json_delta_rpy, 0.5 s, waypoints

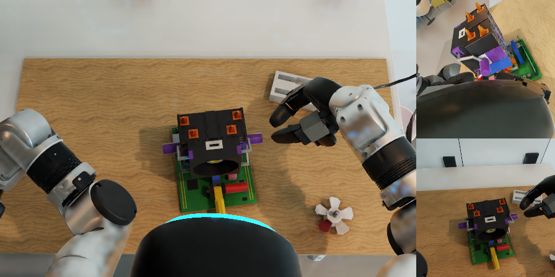R 326 -71 122, -33 83 -45, 86 7 -50, 27, tips -30 66 135, -29 100 127, -56 40 57. L 172 388 114, 12 42 -90, -72 66 21, 16, tips 0 71 130, 4 94 133, 43 42 57. Camera 0 0 859, 38 4 -92, 9 -100 -1

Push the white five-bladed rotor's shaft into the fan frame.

{"right": {"position": {"x": 0.1, "y": -0.2, "z": -0.1}, "grip": 0.35, "thumb": {"thumb_x": 0.1, "thumb_y": 0.8, "thumb_z": -0.2}, "middle": {"middle_x": 0.0, "middle_y": 0.0, "middle_z": -0.1}}, "left": {"position": {"x": 21.5, "y": -139.7, "z": -45.5}, "rotation": {"roll": -26.2, "pitch": 12.0, "yaw": -12.1}, "grip": 0.00, "index": {"index_x": 0.0, "index_y": 0.1, "index_z": 0.0}}}
